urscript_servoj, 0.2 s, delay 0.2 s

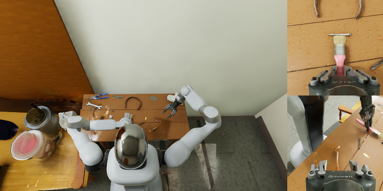R joints 32 40 -95 69 55 34 -87, 411 -264 144, -41 57 -71, 81 58 -1, 56. L joints 5 -51 65 -118 -125 9 -76, 402 55 20, 41 -6 -91, -14 -99 0, 18. Camera -175 -31 1391, 54 -3 -84, -3 -100 2
servoj([0.5508, 0.6956, -1.6653, 1.1980, 0.9513, 0.5906, -1.5260]) # right
rq_move(114) # right
servoj([0.0937, -0.8831, 1.1344, -2.0575, -2.1765, 0.1489, -1.3276]) # left
rq_move(209) # left

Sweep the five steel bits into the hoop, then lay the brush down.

servoj([-0.0451, -0.8672, 1.1383, -1.9099, -2.3087, 0.4502, -1.1653]) # left
rq_move(255) # left
